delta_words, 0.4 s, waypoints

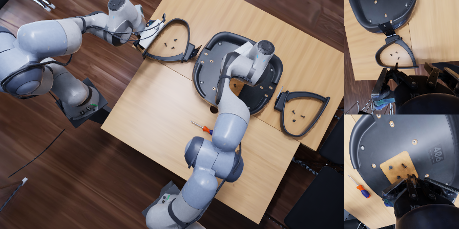R 367 1224 389, 1 100 -1, 82 0 57, 14. L -99 1147 540, 31 95 -1, -61 19 -77, 88. Camera 1347, 0 99 15, 100 0 0

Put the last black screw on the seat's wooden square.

R left 3 away 5 tipaway 1 ccw 2 close 14 L right 0 tipaway 0 close 1
